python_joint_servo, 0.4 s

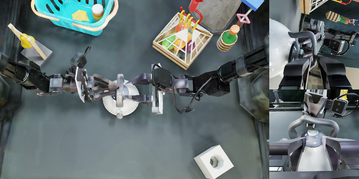R joints 4 17 50 6 -53 -1, -12 -5 86, 2 97 -24, 100 -3 -1, 31. L joints -2 19 60 -3 -78 -101, -13 40 116, 0 -100 0, 20 0 98, 7. Camera -242 -14 848, 29 0 -96, 0 -100 0
right.servo_j([0.068, 0.289, 0.868, 0.098, -0.926, -0.025])
right.gripper.move(0.031)
left.servo_j([-0.029, 0.325, 1.047, -0.044, -1.360, -1.761])
left.gripper.move(0.007)

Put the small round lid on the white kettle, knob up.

right.servo_j([0.093, 0.076, 1.060, 0.125, -0.926, -0.035])
right.gripper.move(0.039)
left.servo_j([-0.033, 0.313, 1.044, -0.050, -1.353, -1.760])
left.gripper.move(0.022)
